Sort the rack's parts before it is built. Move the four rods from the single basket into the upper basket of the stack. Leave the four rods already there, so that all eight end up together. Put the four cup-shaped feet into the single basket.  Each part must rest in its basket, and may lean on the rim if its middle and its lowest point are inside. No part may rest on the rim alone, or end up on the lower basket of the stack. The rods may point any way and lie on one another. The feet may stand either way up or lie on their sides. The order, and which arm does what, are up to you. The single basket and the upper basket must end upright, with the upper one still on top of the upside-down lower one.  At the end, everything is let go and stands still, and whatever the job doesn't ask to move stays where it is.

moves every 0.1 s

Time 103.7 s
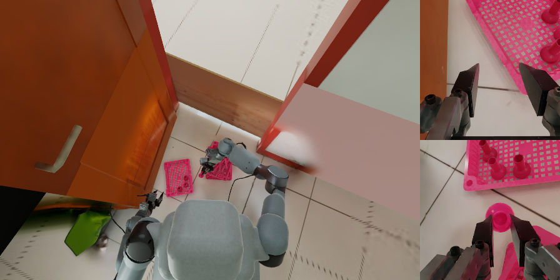C570 R487847317449577462477531592018e582750287 L420852290520570568596501471041e415743167

R467502506505509501490
R465502506505508501490
R466504505505508501490
R467507506506508501490
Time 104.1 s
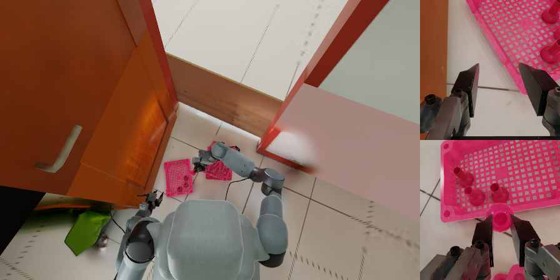C570 R472849322444580477491522597018e577754285 L420852290520570568596501471041e415743167

R469511505507508500490
R469512505507507499490
R471515504507507499490
R473519505507507499490
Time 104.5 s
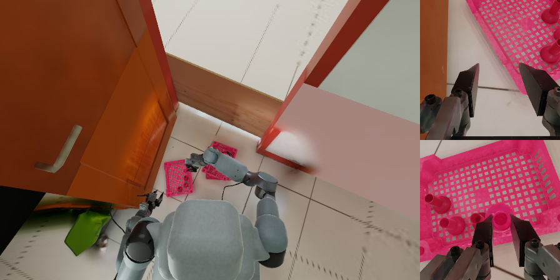C570 R460854326443582492502511599018e570760281 L420852290520570568596501471041e415743167

R484526503507507498490
R490528502508507498490
R497526500506505498490
R499522498504504498490e494505494
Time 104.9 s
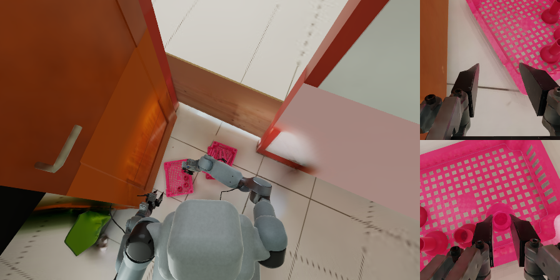C570 R455863327445584506511501599018e565764276 L420852290520570568596501471041e415743167

R501516500502502498490e496501500
R502513497
R502507500500500500514
R502504500500500500513
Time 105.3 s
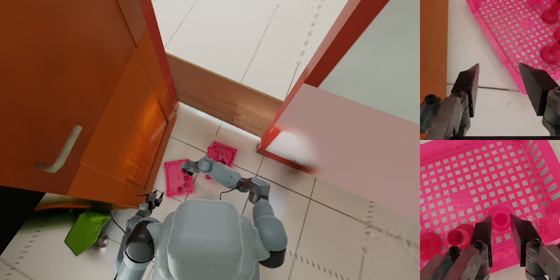C570 R455867327446584507512500599023e564764276 L420852290520570568596501471041e415743167

R502488499500500499510
R502473499
R498464500501500503500
R496466500501500506500e522492505
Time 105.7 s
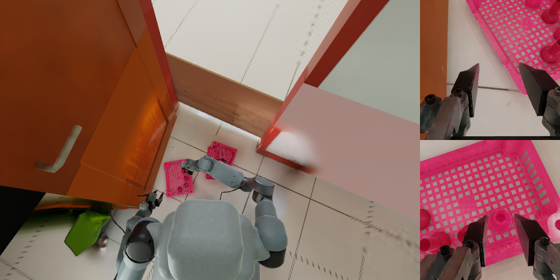C570 R456857327445583507513500599029e569763277 L420852290520570568596501471041e415743167

R499473499501500506512e521492504
R500477500502499506512
R499479498501499506508
R500480499501499506500
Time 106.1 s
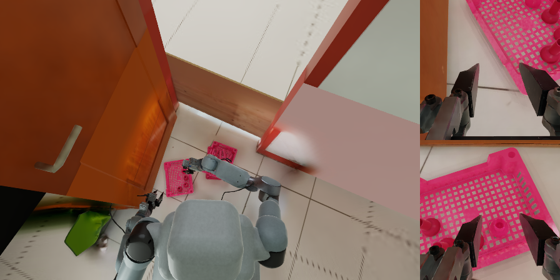C570 R456847327438578508513499599041e576761277 L420852290520570568596501471041e415743167

R499482499501500506500
R500485498500500506500
R500488498500500506500e511496500
R501491499501500505500e510496500
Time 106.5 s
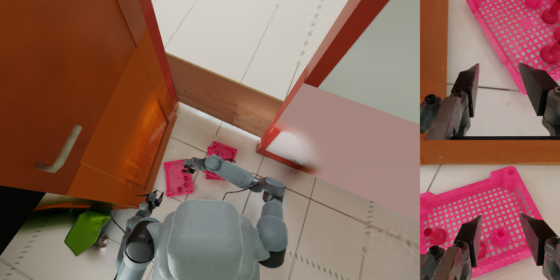C570 R455842327432573509513500599041e580760276 L420852290520570568596501471041e415743167

R501497499
R500500498
R500501498
R500501498
R500501498
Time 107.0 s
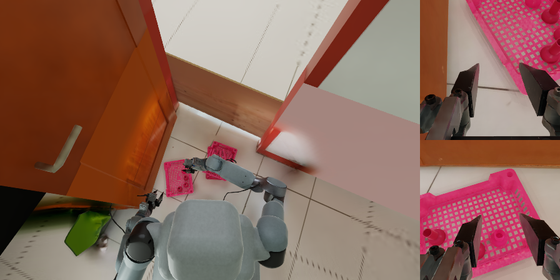C570 R455841327430571509513499599041e582760276 L420852290520570568596501471041e415743167

hold
hold
hold
hold
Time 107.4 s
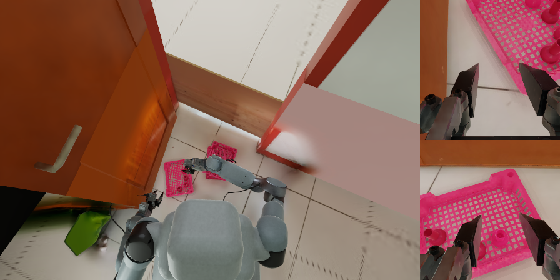C570 R455841327430571509512499599041e582760276 L420852290520570568596501471041e415743167

hold
hold
hold
hold
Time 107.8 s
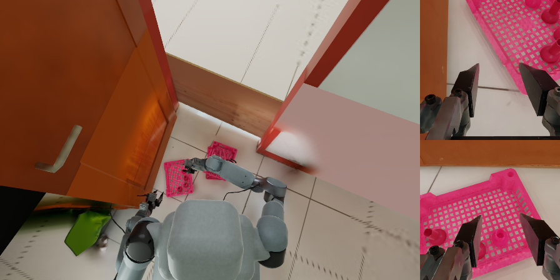C570 R455841327430571509512499599041e582760276 L420852290520570568596501471041e415743167

hold
hold
hold
hold
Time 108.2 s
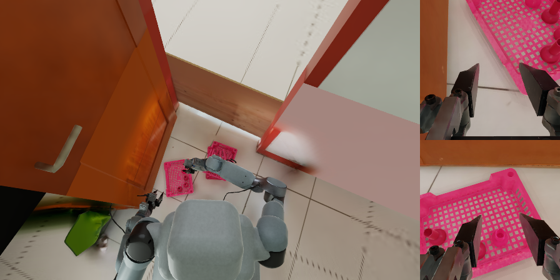C570 R455841327430571509512499599041e582760276 L420852290520570568596501471041e415743167

done
